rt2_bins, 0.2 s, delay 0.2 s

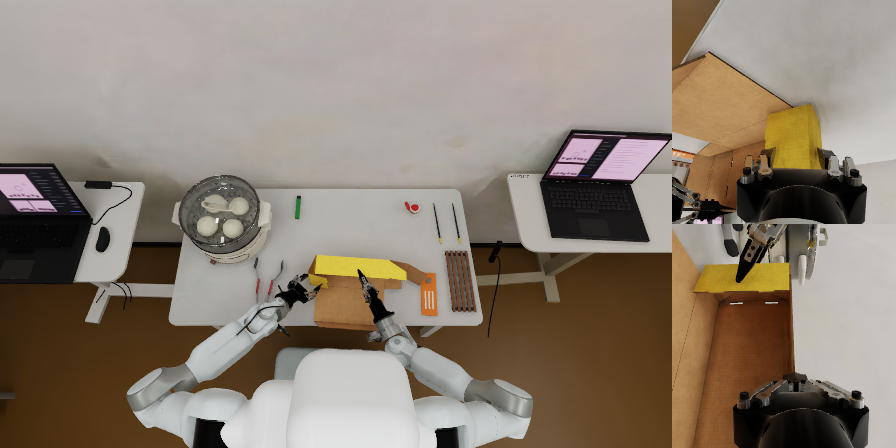R 477 -87 144, 89 45 0, 0 -1 100, 3. L 462 75 72, 62 -53 -57, 65 76 0, 59. Camera 58 -16 1413, 43 1 -90, 3 -100 0

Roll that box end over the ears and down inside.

0 128 128 128 128 128 128 255 131 119 128 128 128 158 85
